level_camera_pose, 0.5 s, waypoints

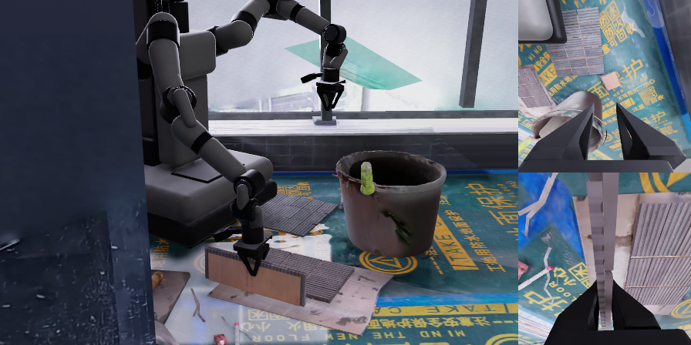R -12 795 1425, 4 100 -1, 46 -1 89, 13. L 245 517 2082, 0 100 -1, 56 1 83, 35. Camera 878, 0 34 94, 100 0 0
R497699606504600499546499589013 L561629771500600499556501583035

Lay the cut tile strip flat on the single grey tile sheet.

R497692605506600497546500589000 L561629770500600499556501583034
